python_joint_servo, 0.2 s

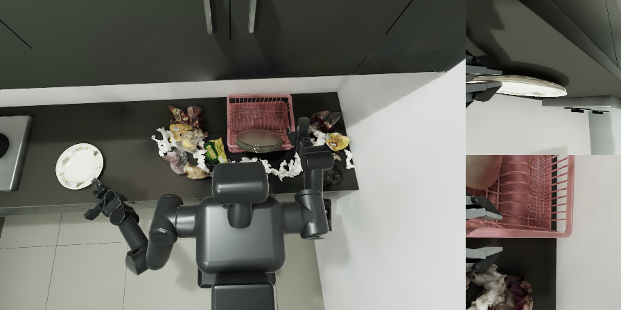R joints 7 -17 -11 -130 -25 74 -4, 460 -313 109, 75 1 -66, 3 -100 2, 43. L joints 31 19 41 -86 129 -3 2, 228 733 38, 66 68 -32, 20 25 95, 12. Camera -28 18 1238, 30 -1 -95, -3 -100 0
right.servo_j([0.116, -0.300, -0.195, -2.275, -0.440, 1.300, -0.076])
right.gripper.move(0.043)
left.servo_j([0.545, 0.334, 0.710, -1.499, 2.246, -0.060, 0.038])
left.gripper.move(0.012)

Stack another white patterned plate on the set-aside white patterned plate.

right.servo_j([0.131, -0.301, -0.208, -2.311, -0.448, 1.315, -0.072])
right.gripper.move(0.044)
left.servo_j([0.632, 0.267, 0.716, -1.654, 2.206, -0.069, 0.051])
left.gripper.move(0.018)
